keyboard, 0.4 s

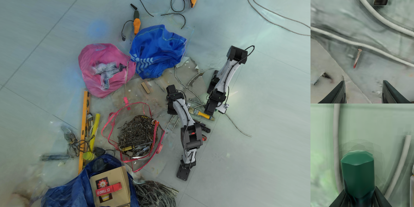R 387 1259 357, 16 99 -3, -43 4 -90, 25. L 114 1219 328, -1 100 -1, -13 -1 -99, 41. Camera 1281, 0 96 29, 100 0 0

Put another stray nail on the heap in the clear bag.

R> a1 r2 s2 x25 L> f6 w2 q1
